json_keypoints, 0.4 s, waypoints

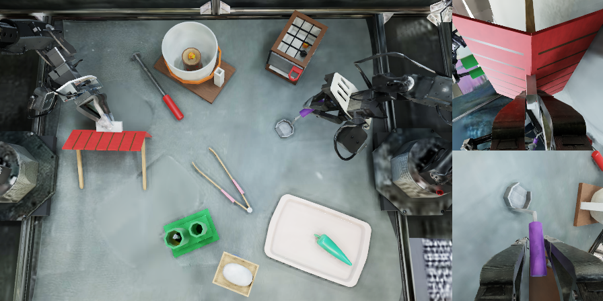R 139 -215 82, 8 62 -78, 38 70 60, 16. L 105 237 76, -76 -51 -40, 47 -2 -88, 10. Camera -122 -7 845, 21 -2 -98, -1 -100 2
{"right": {"points": [129.9, -290.0, 175.0, 132.1, -227.6, 71.0, 145.7, -202.6, 92.4]}, "left": {"points": [196.8, 298.4, 123.0, 112.4, 236.6, 62.5, 98.4, 237.1, 88.6]}}

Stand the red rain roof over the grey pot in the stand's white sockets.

{"right": {"points": [124.7, -293.2, 181.1, 122.5, -239.4, 70.0, 144.6, -198.2, 104.8]}, "left": {"points": [196.9, 298.0, 154.4, 110.3, 236.0, 98.2, 100.9, 236.3, 115.9]}}
